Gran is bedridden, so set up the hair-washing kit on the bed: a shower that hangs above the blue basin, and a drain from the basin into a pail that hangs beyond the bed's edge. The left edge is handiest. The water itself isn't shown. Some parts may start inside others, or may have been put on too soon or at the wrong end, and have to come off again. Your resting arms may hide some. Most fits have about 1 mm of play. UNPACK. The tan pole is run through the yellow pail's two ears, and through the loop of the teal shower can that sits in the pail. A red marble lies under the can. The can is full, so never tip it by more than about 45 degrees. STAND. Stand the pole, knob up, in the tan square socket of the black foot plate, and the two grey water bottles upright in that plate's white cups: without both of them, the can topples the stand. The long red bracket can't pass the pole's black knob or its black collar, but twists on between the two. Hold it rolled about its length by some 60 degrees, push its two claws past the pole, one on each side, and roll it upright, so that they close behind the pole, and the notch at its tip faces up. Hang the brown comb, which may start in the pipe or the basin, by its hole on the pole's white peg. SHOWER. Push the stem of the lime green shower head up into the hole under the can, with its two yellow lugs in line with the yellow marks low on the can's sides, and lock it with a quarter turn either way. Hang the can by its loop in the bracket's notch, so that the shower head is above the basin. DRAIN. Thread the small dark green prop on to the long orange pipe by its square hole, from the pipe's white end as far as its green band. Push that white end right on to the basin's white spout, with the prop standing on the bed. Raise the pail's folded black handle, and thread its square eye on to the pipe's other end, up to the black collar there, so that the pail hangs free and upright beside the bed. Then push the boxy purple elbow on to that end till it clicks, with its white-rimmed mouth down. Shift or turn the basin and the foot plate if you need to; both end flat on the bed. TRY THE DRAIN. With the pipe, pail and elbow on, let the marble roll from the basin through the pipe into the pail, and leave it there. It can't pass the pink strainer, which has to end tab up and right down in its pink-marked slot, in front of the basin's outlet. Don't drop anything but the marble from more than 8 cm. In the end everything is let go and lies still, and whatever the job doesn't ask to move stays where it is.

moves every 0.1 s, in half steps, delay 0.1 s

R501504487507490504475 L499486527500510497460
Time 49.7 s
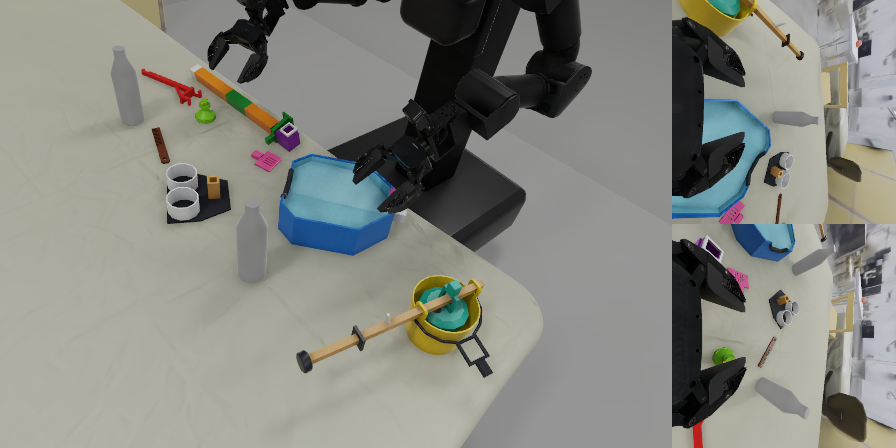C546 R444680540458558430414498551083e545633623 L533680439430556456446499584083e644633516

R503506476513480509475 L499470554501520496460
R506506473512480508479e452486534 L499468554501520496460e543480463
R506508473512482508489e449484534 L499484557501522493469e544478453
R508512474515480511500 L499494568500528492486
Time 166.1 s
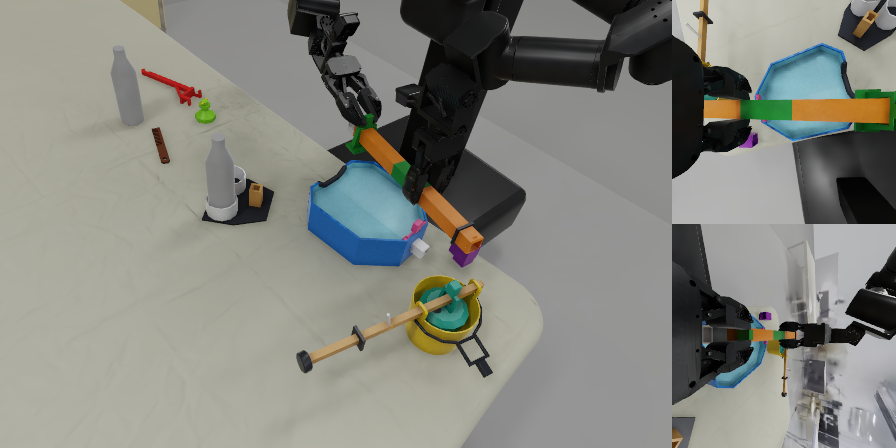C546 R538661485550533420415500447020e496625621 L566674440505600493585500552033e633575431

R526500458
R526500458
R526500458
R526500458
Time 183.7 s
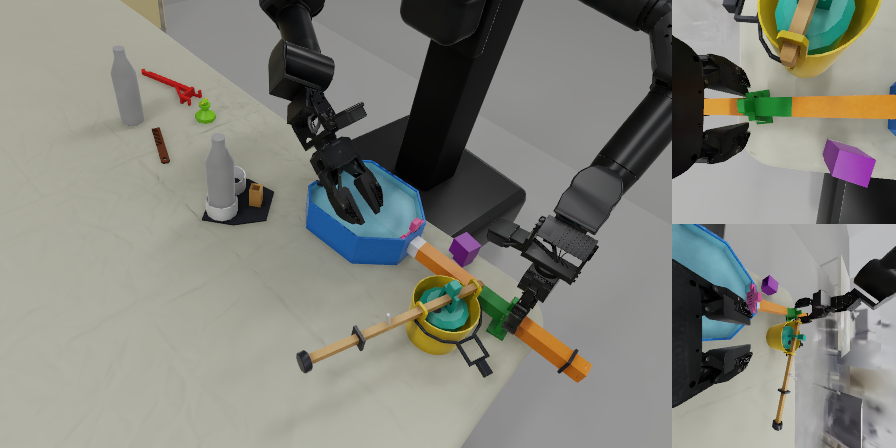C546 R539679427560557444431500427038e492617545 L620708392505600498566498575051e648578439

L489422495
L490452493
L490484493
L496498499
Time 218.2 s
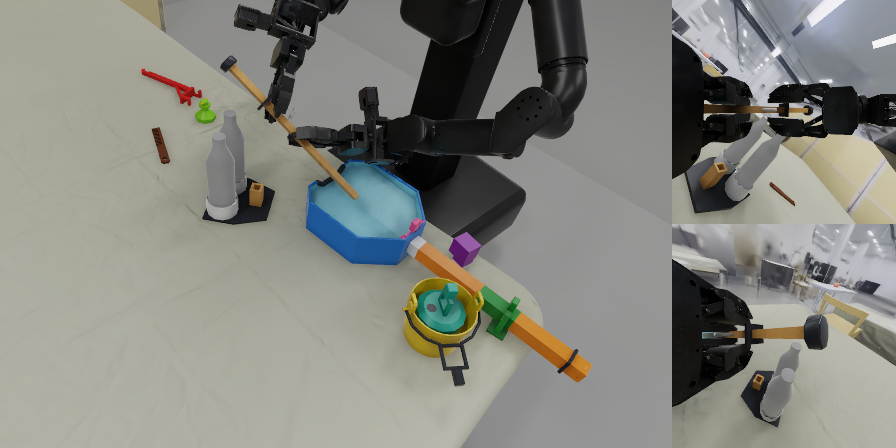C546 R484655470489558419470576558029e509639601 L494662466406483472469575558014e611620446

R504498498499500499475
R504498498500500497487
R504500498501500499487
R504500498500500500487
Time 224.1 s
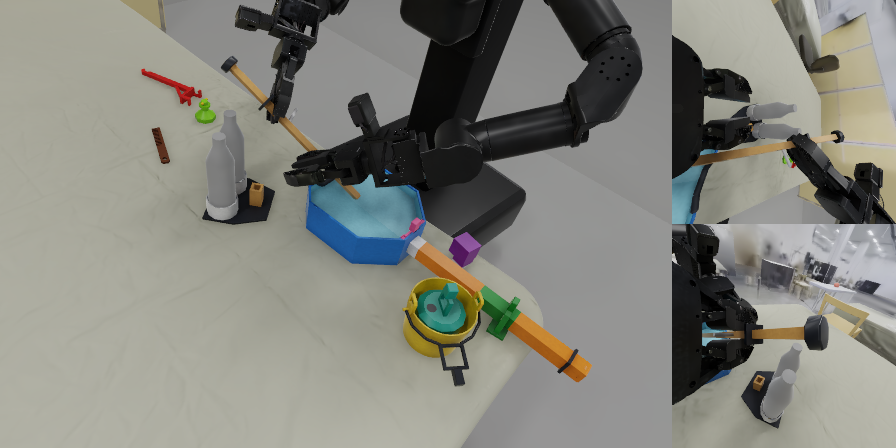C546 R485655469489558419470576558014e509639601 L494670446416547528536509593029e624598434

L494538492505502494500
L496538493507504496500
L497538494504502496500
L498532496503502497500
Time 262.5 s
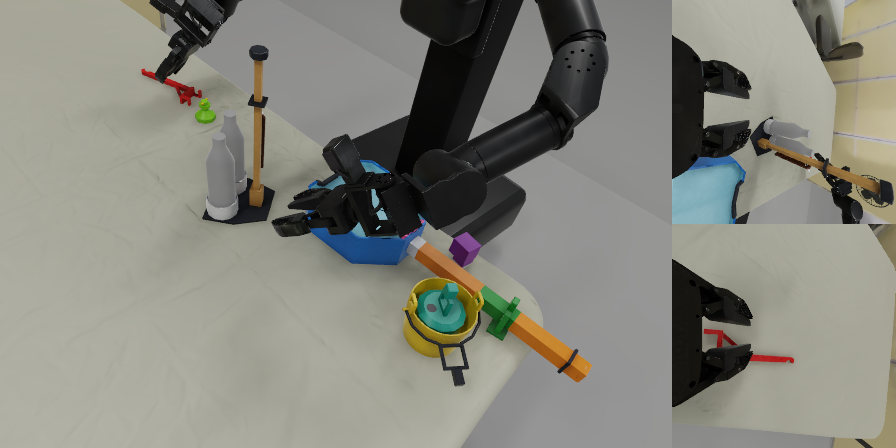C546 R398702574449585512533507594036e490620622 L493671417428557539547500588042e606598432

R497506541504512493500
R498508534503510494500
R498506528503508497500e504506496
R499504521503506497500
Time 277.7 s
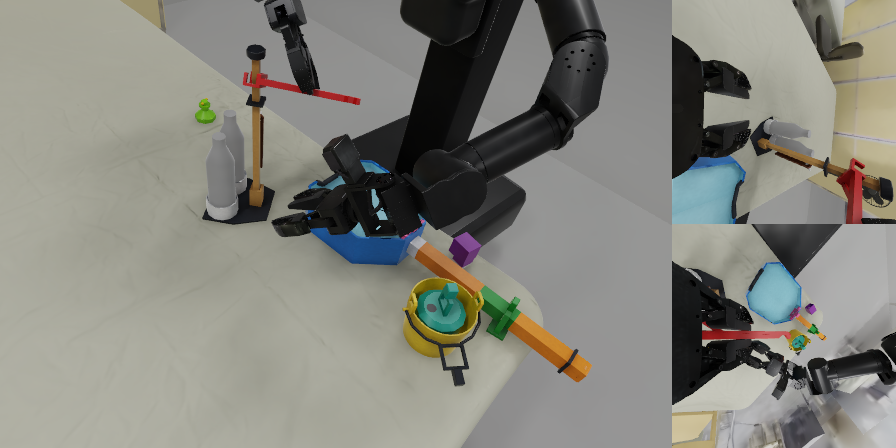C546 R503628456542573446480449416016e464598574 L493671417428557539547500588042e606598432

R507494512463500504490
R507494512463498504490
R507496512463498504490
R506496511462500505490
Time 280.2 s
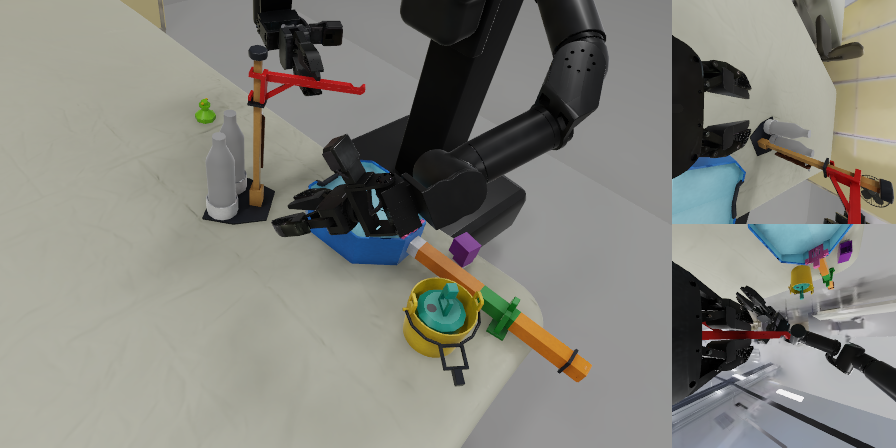C546 R505627463537498407495400500016e474612606 L493671417428557539547500588042e606598432

R500502500500500500517
R500500500500500500508
hold
hold
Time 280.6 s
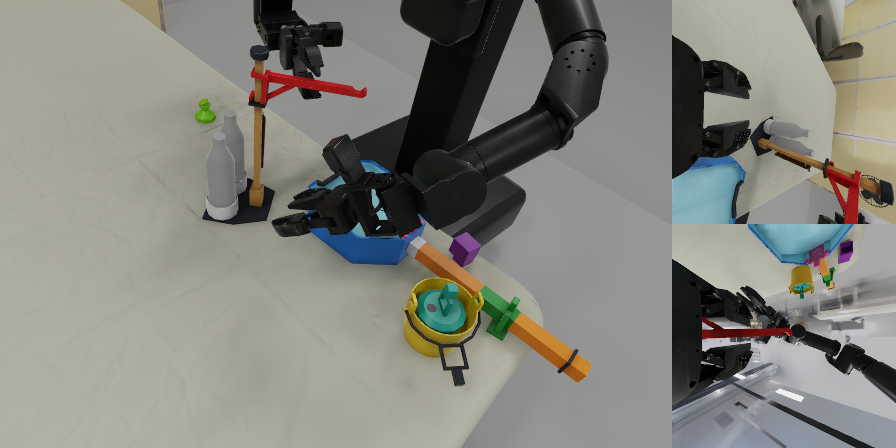C546 R505627463537498407495400501034e474612607 L493671417428557539547500588042e606598432

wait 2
R492500523
R484500540
R480502542
R489498523
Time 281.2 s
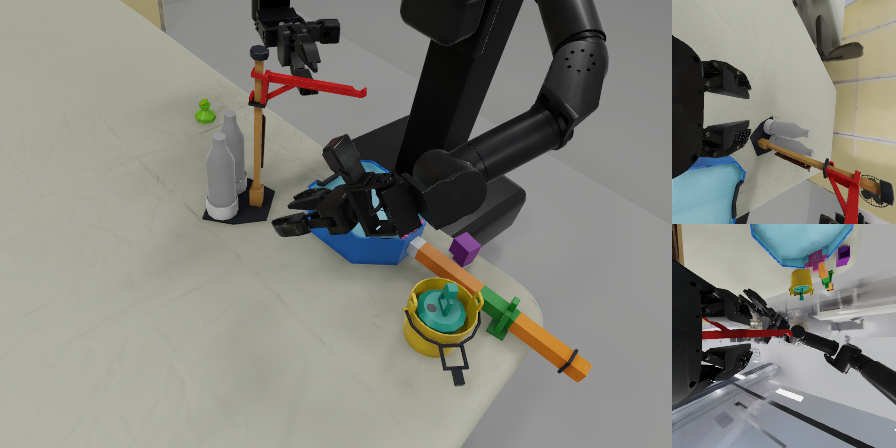C546 R503628468537498407495400500035e474610610 L493671417428557539547500588042e606598432

R492498520
R491496522
R491500522
R493498516
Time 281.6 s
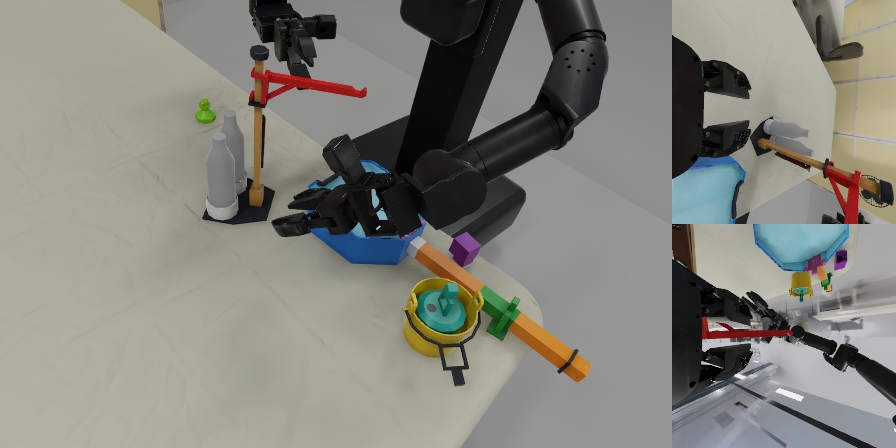C546 R501628473537498407495400500035e474607614 L493671417428557539547500588042e606598432

R495498514
R492498514
R493498516
R495498514
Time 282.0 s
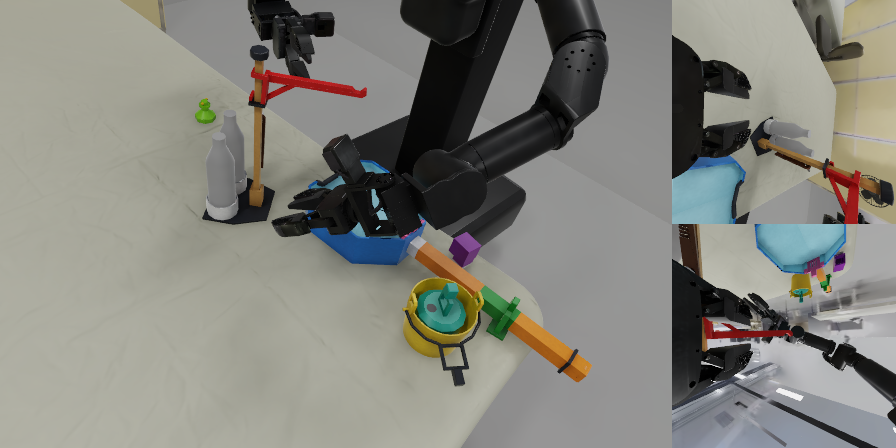C546 R500628476537498407495400500035e474605616 L493671417428557539547500588042e606598432

R497498509
R497498503
R499496501
R497498500
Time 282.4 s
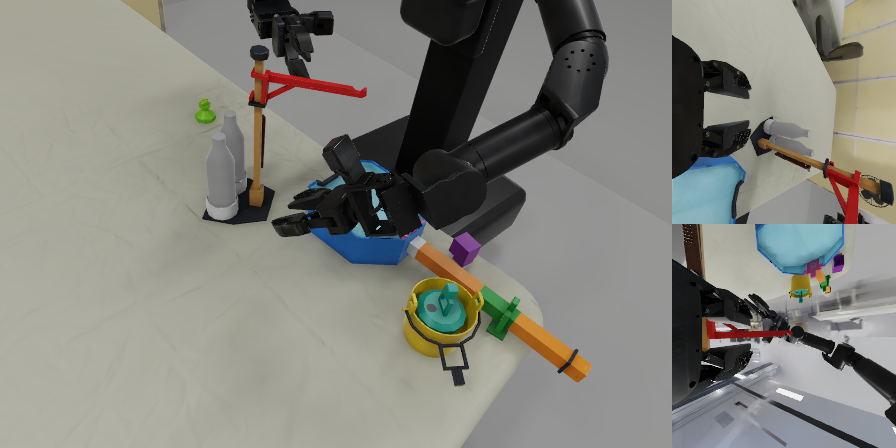C546 R500628477537498407495400501035e474604618 L493671417428557539547500588042e607598432

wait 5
R489512512500506492540 L522496482501498501500
R480524525498514484540 L547490465500496503500
R476538532501516482535 L563490447500494503500
R489526520501508487518 L541492468
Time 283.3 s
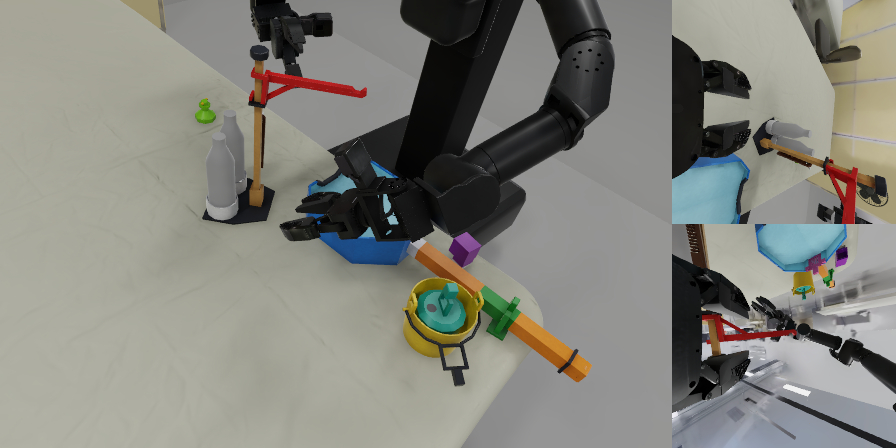C546 R497630480531494405488401503066e475604620 L499670413426556538546500589042e610597432

R489524517501508490507 L539492470499494501500
R482526522500512486500 L550488464500494503500
R481534529499514483500 L562488451500494503500
R489526520501510490500 L541494468
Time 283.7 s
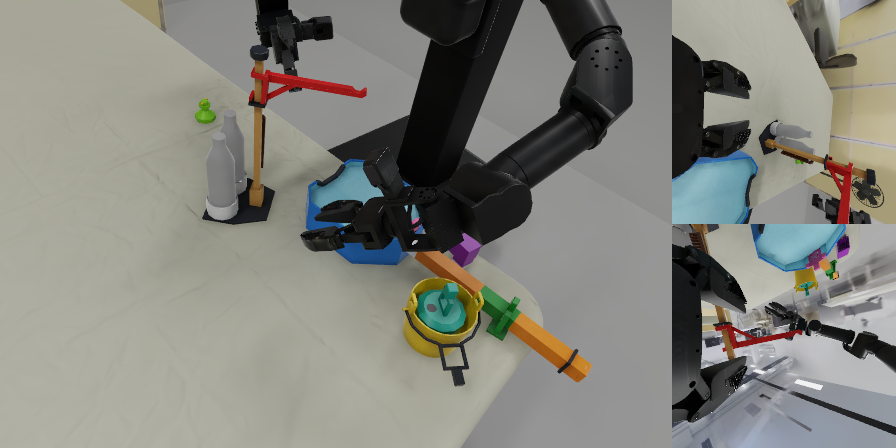C546 R493634484523490403479402505079e477605623 L508668406424555536543501590042e617596432

R485530522501510487500 L543494469501494501500
R480530528498514482500 L554490466502492504500
R477542533501516479500 L566492453500490503500
R488530522501510487500 L544496470
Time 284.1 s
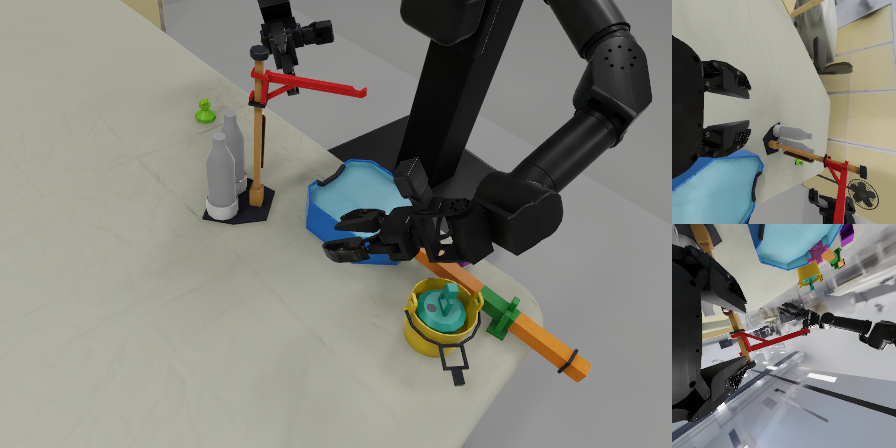C546 R489639489513487402468406509079e480605626 L518666400422553533540501592042e622594432

R485528522502510489500 L542496473500494503500
R480530528499514483500 L554494469500492506500
R477538533501516482500 L572498458500490503500
R488530522501510487500 L547500473500494500500
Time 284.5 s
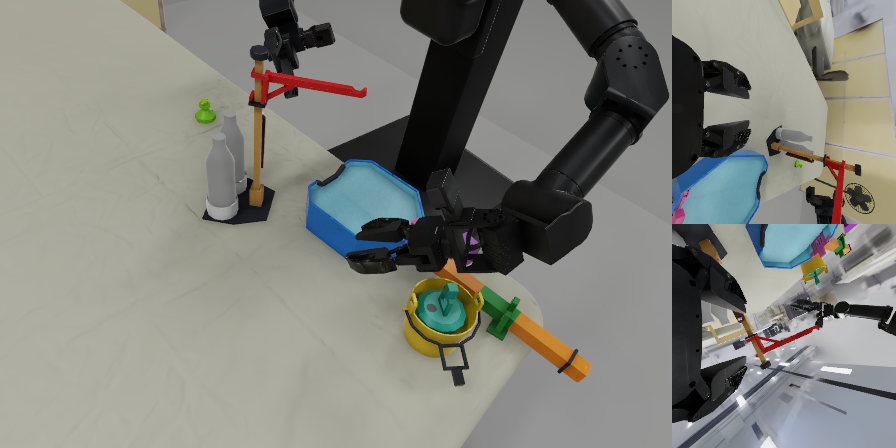C546 R485645494502485401459410513079e482606628 L527665394419550530535502594042e627594433

R489526520501510487500 L544498476500492503500e523506511
R482530525499514483500 L556494473500490506500e529508513
R481536529498514482500 L574500462502488504500
R489526520500508489500 L549500474500492503500
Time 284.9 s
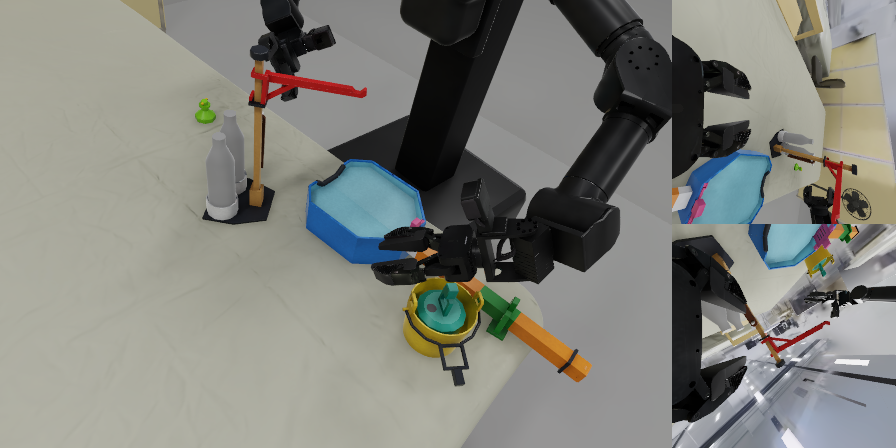C546 R481650499491485402451415518079e484607630 L538664388416548525530502595042e632594435

R488528522501510487500 L547502479500492503500
R482530527499514483500 L559500475500490506500
R481538532499516480500 L575504466502486504500
R489524520501508487500 L549504480501492501500
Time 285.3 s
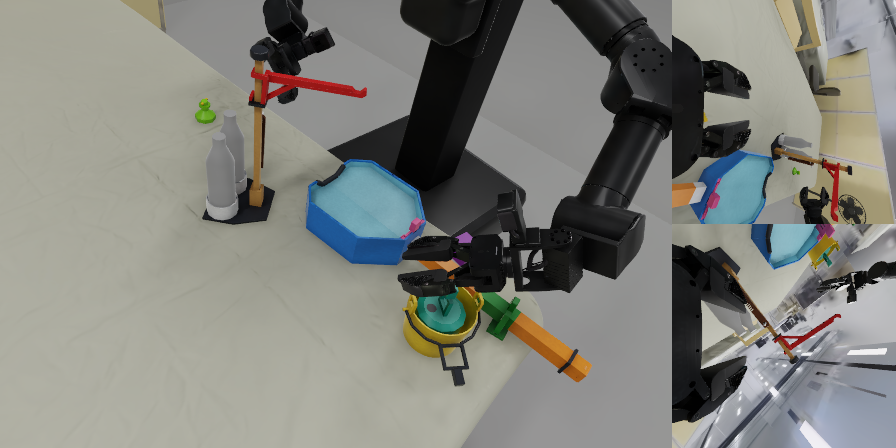C546 R477655504480485403444421523079e486609630 L548664383413544520524503597042e636594436

R489526520501508487500 L548506484500492503500
R481530526498514484500 L557502480500488508500
R480538530498516482500 L576510475503486506500
R489524520501508487500 L550508484501490501500
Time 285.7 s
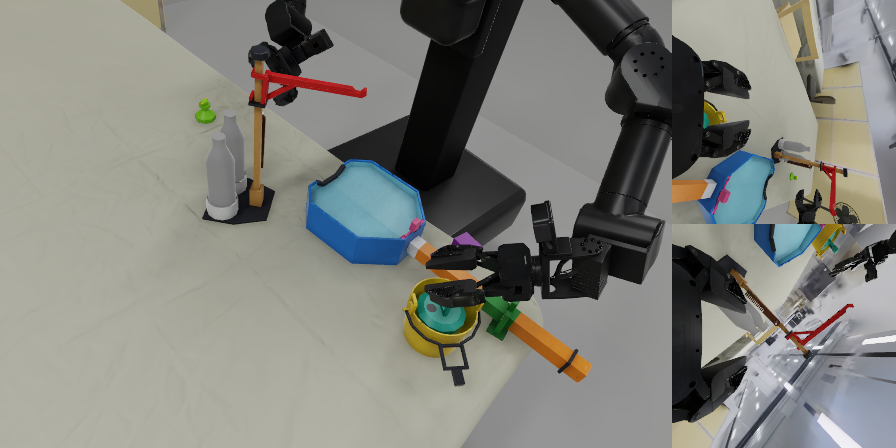C546 R473661509470487405438428529079e488610631 L559664380410540514517502599042e638595438

R488522519500508489500 L548508487500490503500
R482526525498514484500 L560508488500486508500
R480536530499516480500 L576516486502482507500
R489524520500508489500 L551516496502490504500
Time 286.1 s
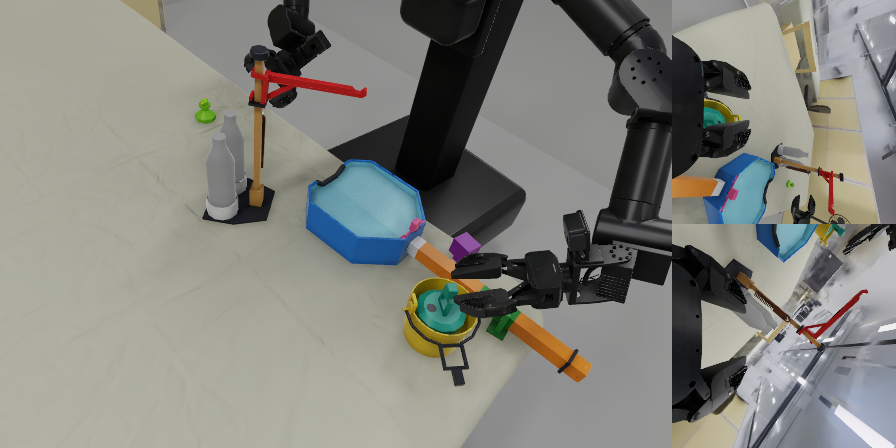C546 R469666514461490409433435536079e490612632 L571665376407536506507503600042e641597440

R484526523498510487500 L547522506500488506500
R474534531498516479500 L551526512502482510500
R480534530499516480500 L554534518504484507500
R481530529499514483500 L527536536504486507500
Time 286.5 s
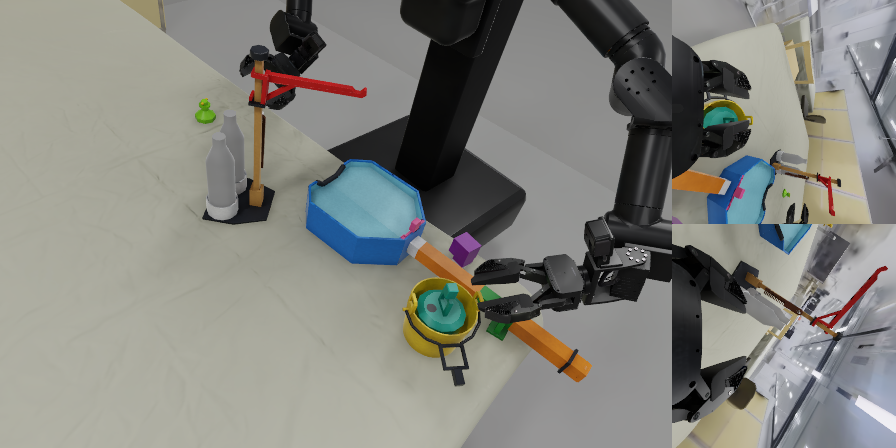C546 R465672519451494413429444543079e493614632 L581669377405531496497502600042e644601444

R478534529498516482500 L509540552502486507500
R477536530498516482500 L505546565504488507500
R474540536499518477500 L506530541503494503500
R469546545499522475500 L503512517
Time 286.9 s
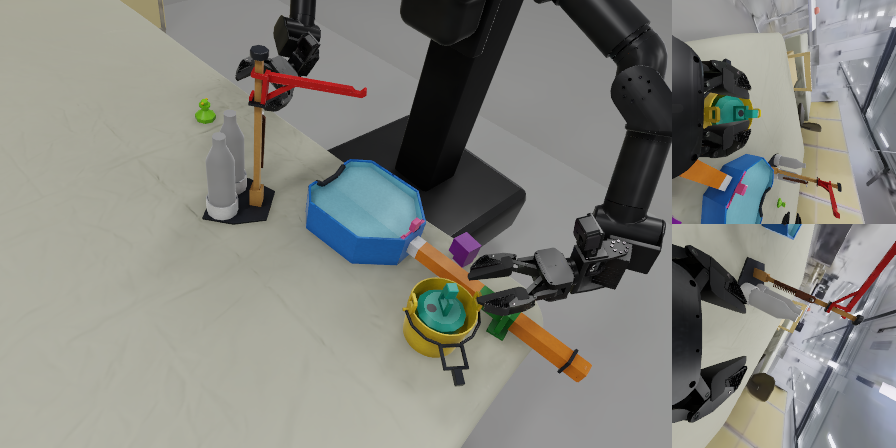C546 R460679526441501419428455553079e495616632 L583676386404526488487500599042e648603448

R482532527499514483500
R484532526498512482500
R471540536496518475500
R482530527498514484500e519508504
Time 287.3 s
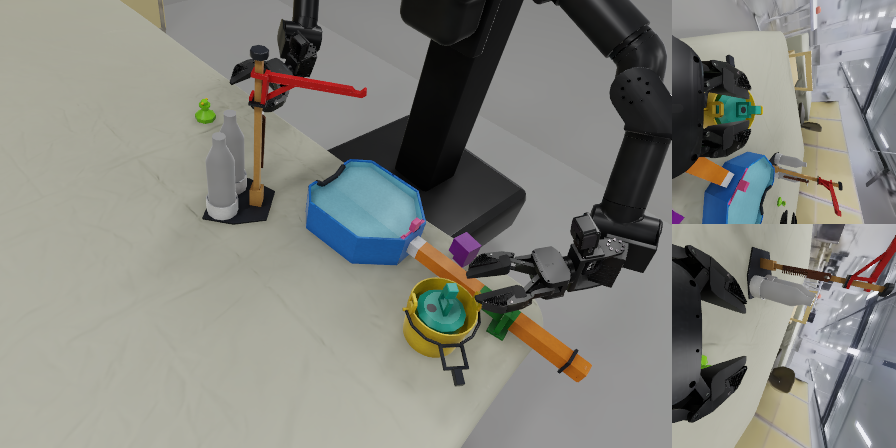C546 R454686533432510428429468562079e498617633 L583677387404526488487500599042e648603449

R484530526498514484500e520508505
R473542538498520476500
R478530532499514483500
R482530527499512483500
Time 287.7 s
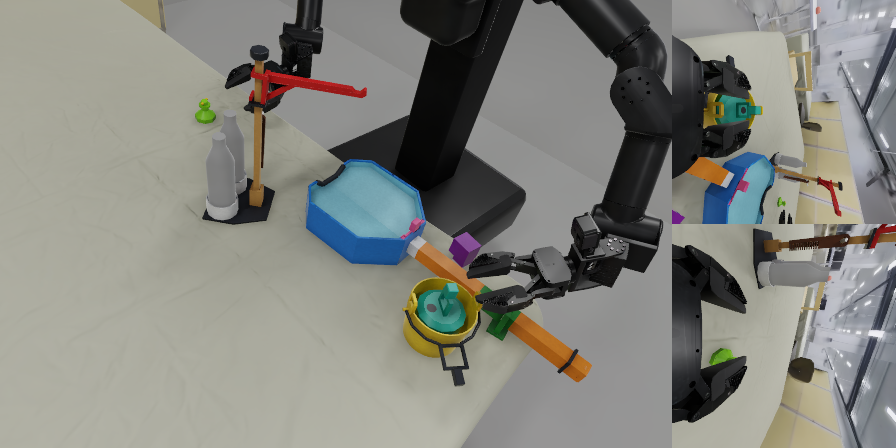C546 R449694540425520436433478571079e501618633 L583677387404526487487500599042e648603448

R473540538498518476500
R480530528498514482500
R484526523498512484500
R481530526498514482500
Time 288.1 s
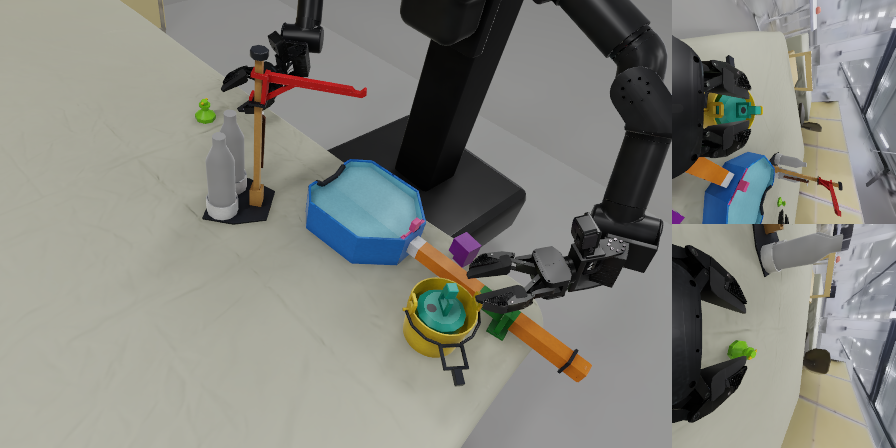C546 R444700547422530445439488579079e501618634 L583677387404526487487500599042e648603448

R484526523498512484500
R486520517500510489500
R489518515498508490500
R492514512498506490500
